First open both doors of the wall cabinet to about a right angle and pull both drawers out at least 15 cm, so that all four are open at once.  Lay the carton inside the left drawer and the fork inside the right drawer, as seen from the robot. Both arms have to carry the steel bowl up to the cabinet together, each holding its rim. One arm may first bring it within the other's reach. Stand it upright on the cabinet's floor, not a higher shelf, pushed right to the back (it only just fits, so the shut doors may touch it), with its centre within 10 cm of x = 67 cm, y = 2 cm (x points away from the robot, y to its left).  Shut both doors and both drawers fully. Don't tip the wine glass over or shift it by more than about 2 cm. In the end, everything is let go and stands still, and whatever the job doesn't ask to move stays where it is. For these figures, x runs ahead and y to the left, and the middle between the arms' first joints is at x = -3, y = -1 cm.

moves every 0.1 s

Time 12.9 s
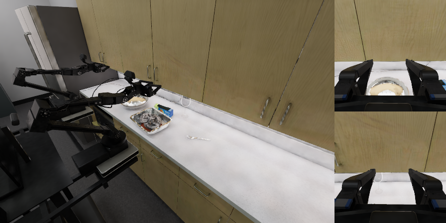C532 R483580453571494570570498429066 L376580559568497574574503432066

R500501504499499500470 L504501500500501500471
R501501507499498499470 L508501500500502500471
R502501518498496499483 L519502501501505501483
R502500527497494498500 L528502502502507502500
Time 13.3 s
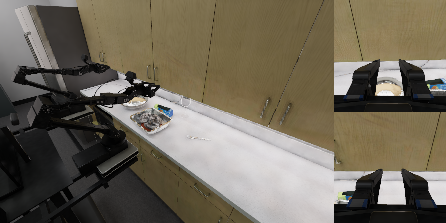C532 R484582456570496571571497430037 L380582559570498571571504430037

R501494535495492501500 L536497503500509504500
R500488538492492502500 L539492503497509506500
R497484536489492505500 L536487501493508510500
R494482532487492508500 L534484498490508513500
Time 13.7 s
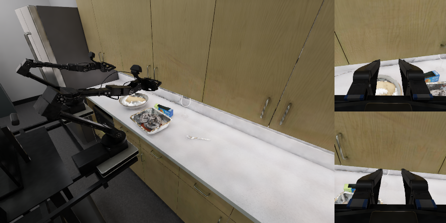C532 R485581468563509577577493437037 L392581559577510563563507423036

R491479527486492510500 L529481494489507514500
R488478523485492510500 L526478491488507515500
R486478524486491509500 L527478489489507514500
R485478526488491508500 L529480487490508513500
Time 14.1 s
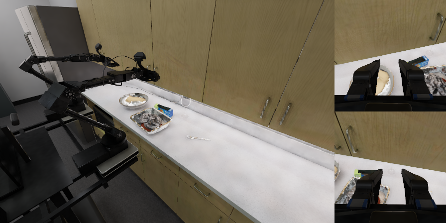C532 R482577476553532578584493446037 L402577555578534553554508416036

R487483531491491506500 L534484490492509509500
R489487535494490505500 L539488492494509506500
R492488530497492503500 L533490494496507503500
R492492532498492503500 L533493493497507502500
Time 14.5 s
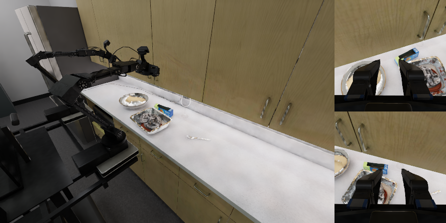C532 R480576487542544579589495455037 L414576552578545542545506411036

R491494535497491503500 L537494493497508502500
R490494532498492503500 L533494493497507501500
R489496533498492502500 L533496493497508501500
R489497536498491502500 L536497492497508502500
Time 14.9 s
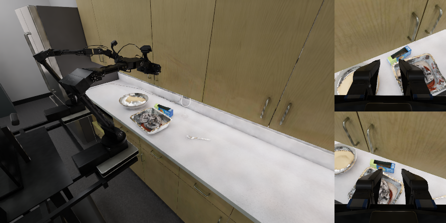C532 R478578498533550580593497464037 L426579550579551533536504407036

R490497532499492502500 L532497492498507501500
R490497532499492502500 L533496491498507500500
R489498535499491502500 L536498491498508500500
R489496531500492502500 L532496492498507500500
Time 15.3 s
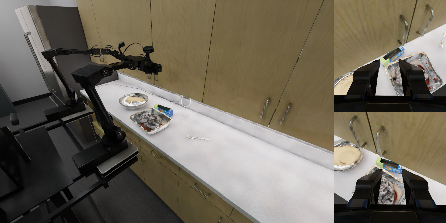C532 R476582509523556580596499473037 L438582547579556524528502404036

R488497531501492502500 L533497490499507500500
R489500534500492502500 L535498490499507500500
R489499530500493501500 L532498490499506500500
R492498527501495500500 L530500494499505499500
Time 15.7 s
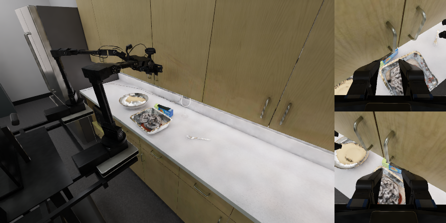C532 R474587519515559579598501481037 L449587544579559517520500402036

R495498526503496500500 L531501497500504498500
R496498524503498499500 L527501501501502497500
R497496522504499499500 L522497501501501496500
R497494520504499499500 L519496502501501496500
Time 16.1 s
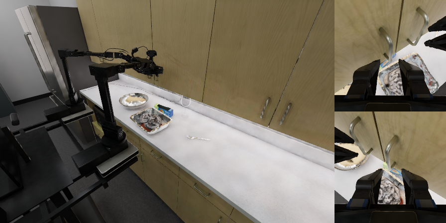C532 R475592527513560579598502483037 L457593544578560514518500402036

R498494519504499499500 L519494502501500496500
R498491514504499499500 L515492501501500496500
R497488511504499499500 L511489499501500496500
R496485507504499499463 L507485499501500496464
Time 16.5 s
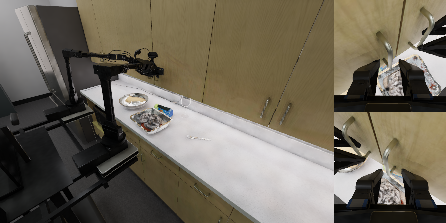C532 R476595530512560579598503483030 L462596545578560514518500402029

R494483505504499499463 L504483499501500496464
R495481504504499498478 L503482498501500496479
R502482501504501498494 L501482500501500496494
R501482502504501499494 L501482500501500496494
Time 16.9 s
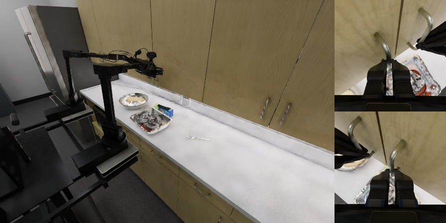C532 R474595531512560579599501485007 L462596544578560514518500402007

R502481502504501499494 L501482501501500496494
R498482497504500500494 L497483496501501496494
R494483493504500500494 L492483493501501496494
R488484482504498500494 L482484483501502497494
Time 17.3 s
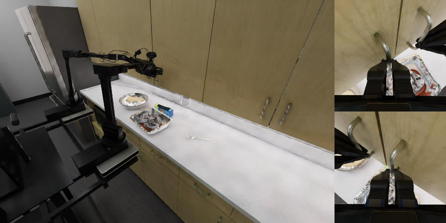C532 R473595530511560579599501485007 L461596543579560513517500401007

R482483472504497500494 L471484475501504497494
R483484474504497500494 L473485477501504497494
R483484472504497500494 L471484478501504496494
R482484468504497500494 L468484477501504496494
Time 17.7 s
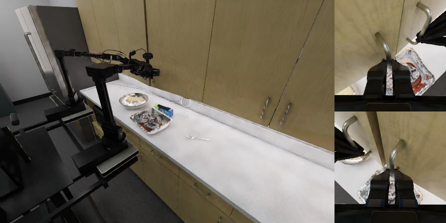C532 R467595522507560580600501490007 L452596536579561509511500401007

R481485464504497500494 L464485475500504496494
R487483475504498500494 L475485483500502496494
R488484474504498500494 L474485485501502496494
R487484469504498500494 L469485483501502496494
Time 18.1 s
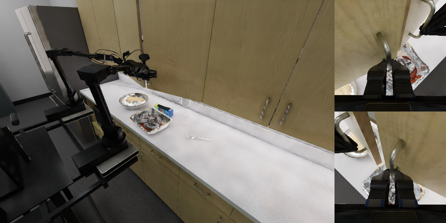C532 R462595513504560580600501494007 L442596529579561506507500400007

R485485464504497500494 L463484481501503496494
R486485462504497500494 L461485481500504496494
R487485462504497501494 L460486483500504496494
R489485465504498500494 L463485484500503496494
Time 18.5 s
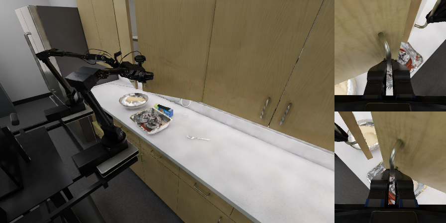C532 R456595501500560580600501499007 L429595523579561501501500400007

R490486464504499500494 L463485486500503496494
R491487463504499501494 L461486487500503496494
R493486467504498501494 L466487490500502495494
R494487467504498500494 L465487491500502495494
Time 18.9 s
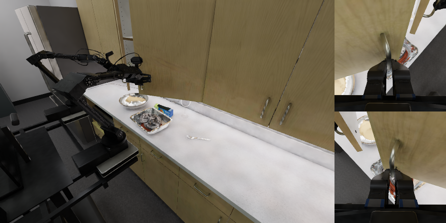C532 R453595488497560580600501503007 L415595520579561498497500400007

R494487465504499501494 L463487492500503495494
R495487472504499500494 L470488494500503496494
R497488471504499501494 L470488496500502496494
R497488467504498501494 L466488496500502496494
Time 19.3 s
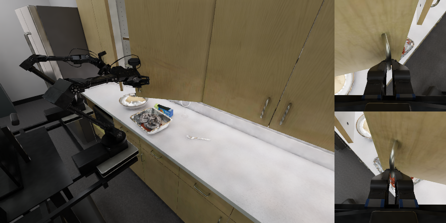C532 R451594477495560580600501506007 L403595518579561494492500400007

R498489475504499501494 L474489497500501496494
R499489475504500500494 L474489498499501496494
R500489471504500500494 L470490499499501496494
R501490465504499501494 L464490500499500496494
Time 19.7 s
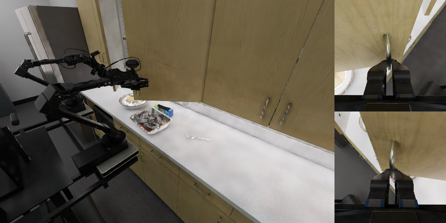C532 R451594466493560580600501508007 L392594517579561491489500401007

R502491465504499501494 L464491501499499496494
R503492467504500501494 L468491502499499496494
R504492468504501500494 L472492502499499496494
R505492470504501501494 L475493503499498496494
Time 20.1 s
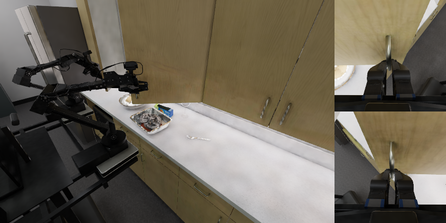C532 R451593453493559580600500508007 L379594519579561493490501401007

R506492472504501500494 L477492503499498495494
R506493472504501501494 L479493503498499495494
R507494472504501501494 L480493503498499495494
R509493471504502500494 L479494504498499495494
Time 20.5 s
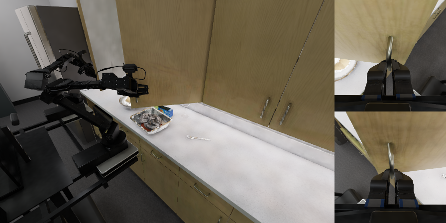C532 R454593442496559580600500504008 L369593521579561496494501400007

R511493470504501500494 L478494505499499495494
R513494468503502500494 L476494506499499495494
R516494465503502500494 L474494507498499496494
R513494474503502500494 L481494505498500496494
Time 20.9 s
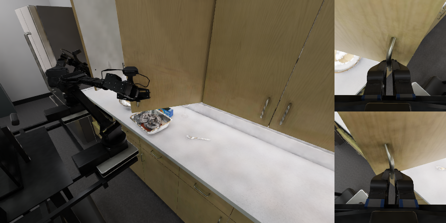C532 R458593430500559581600500499007 L360593524579561501500501400007

R514494475503502500494 L477494507498499496494
R516494473503502499494 L471494510499499496494
R516494474503502499494 L471495510499499496494
R519495473503503499494 L471495512498499496494
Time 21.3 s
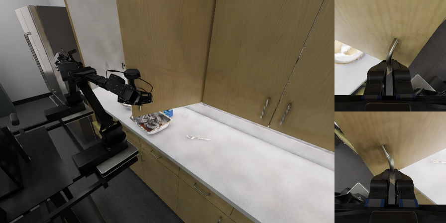C532 R463593420504559581600500495007 L350593529579561504504501400008

R521495472503502499494 L469495514499499495494
R520495474502502499494 L471496514499498496494
R523495473502503499494 L470495517499497496494
R525495472503503499494 L468496519499498496494
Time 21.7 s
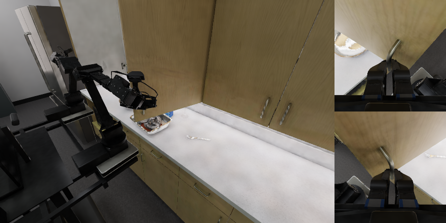C532 R469592410506559581600501492007 L340592535579561506507500400007

R524495475503503499494 L471496517500498496494
R526495476503503499494 L471496520500496496494
R528495475502503499494 L469496523500495496494
R526495478503503499494 L472497521500495496494
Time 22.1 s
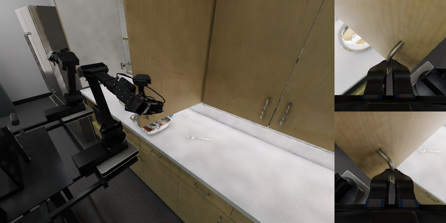C532 R477592400510559580599501487007 L330592542579560509511500401007

R528495478503503499494 L472497523500495496494
R528495480503502499494 L473497524500495497494
R528496481503503499494 L474498524500495497494
R518496489502502499494 L483498515501496497494
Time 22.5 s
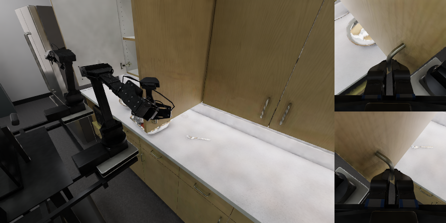C532 R486592392513558580599501484007 L322592550579560513516500401007

R515496492502502499494 L487498513501496496494
R515496493502501499494 L488498513500496496494
R515496493 L487498514500496497494
R512496495502501499494 L489498512501497496494
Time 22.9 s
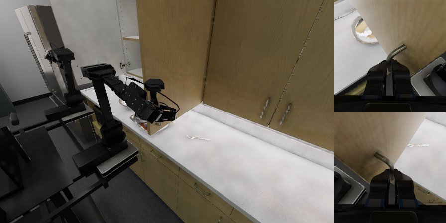C532 R490592388515558580598501481007 L318592555578560515519500402007

R510496496 L491498509501498496494
R508496498 L493498507500498497494
R508496498 L493498507500498497494
R507496498 L493498506501498497494
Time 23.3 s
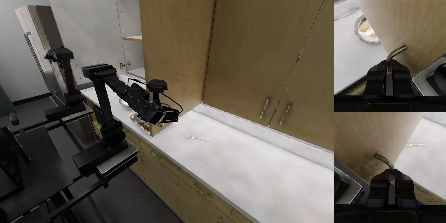C532 R493592386515558580598501481007 L316592558578560516521500402007

R508496498 L493498507501498497494
R507496499502500499494 L494499506500498497494
R505496501502500499524 L496499504500498497524
R502496502502500499524 L498499502501499497524
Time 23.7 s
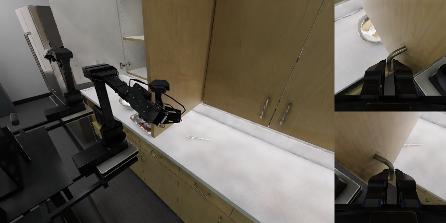C532 R495591385516558580598500480020 L314591560578560518522501402021

R501497502502499499517 L499500500500499497517
R499499502 L499500499499500497500
R499499502 L499501499499500497500
R499499501 L500500498
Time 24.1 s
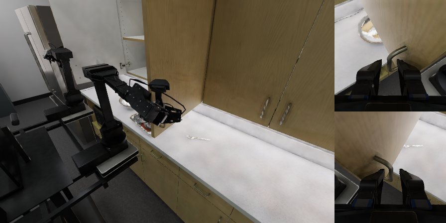C532 R495591385517557580598499480029 L314591560579559518523500403030

hold
hold
hold
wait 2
R499498498 L498499499
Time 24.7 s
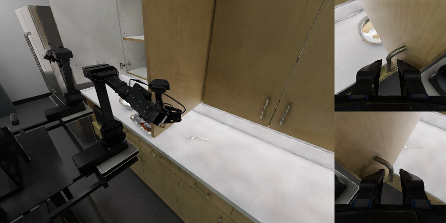C532 R495591386516557581598500481029 L314591559580558518522500403030

R498497496 L495497498
R498493489 L487492496
R497489483 L480486495
R495491479498501500500 L477487489499498503500
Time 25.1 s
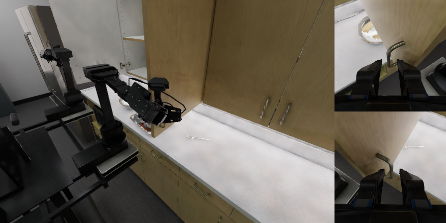C532 R494588382516556581598499481029 L309588558580557518523499403030

R493494477497501500500 L477489484498497504500
R488505478494500500500 L482495475495495507500
R484515479491500500500 L487501468493494509500
R481523484489499499500 L496505462492494511500
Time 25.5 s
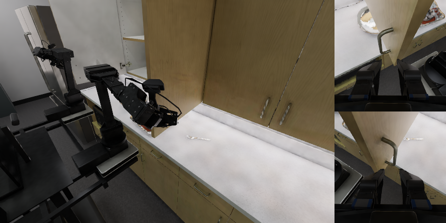C532 R490590374516563576598497481029 L303587549574564520530495405030

R478527489488499499500 L504508459491494512500
R483520494491499500500 L506506471493497508500
R480520496492498500500 L510507473493499508500
R476524497490497500500 L515509469493500509500
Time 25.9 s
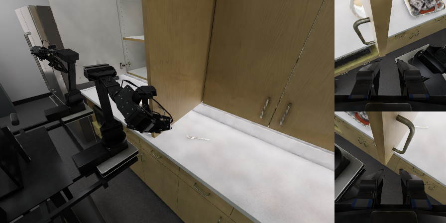C532 R484597372515571569599494485029 L305589538565574517535491407030

R479520498492498500500 L513508474494500508500
R476520500491496500500 L516509474494501507500
R472523502489494499500 L521511472493503508500
R476519502491495500500 L519509477494504507500
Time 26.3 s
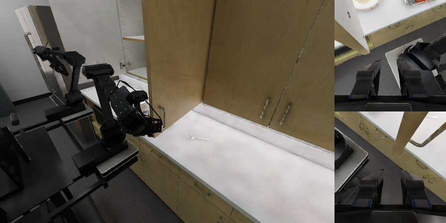C532 R477604372513579560599490491029 L311592529557581511535488407030

R473520504491495500500 L521510479494506507500
R467523507490492500500 L526513478493508507500
R471520507491493500500 L523511482494508505500
R471520511491492502500 L524512484495511504500
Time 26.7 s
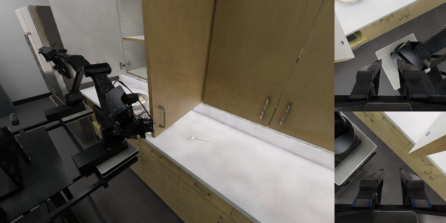C532 R468610374509585551599489501029 L318596522550586503529486405030

R469522516491489502500 L527514485495514504500
R473520515492490502500 L524512487496513504500
R474521518493488502500 L523514489496515503500
R473524522492485502500 L524516490497517503500
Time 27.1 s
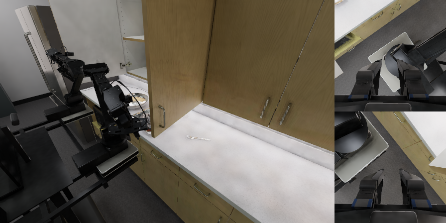C532 R459616379503591542598490515029 L327600517545589492514484402030

R478520519494488503500 L519513493498515502500
R482521521494487502500 L518515495500517501500
R482524524494484502500 L519518496501519501500
R487527528494480500500 L521522499502523500500
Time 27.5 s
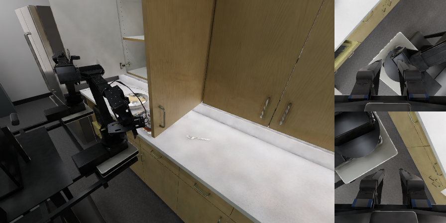C532 R454623387496594534594492532029 L334605515541590484493485401030

R492528530494479499500 L521524502503523499500
R497528530496479499500 L520525506504521499500
R501527529497480499500 L519526507504520498500
R503525527498482498500 L518525509504519498500
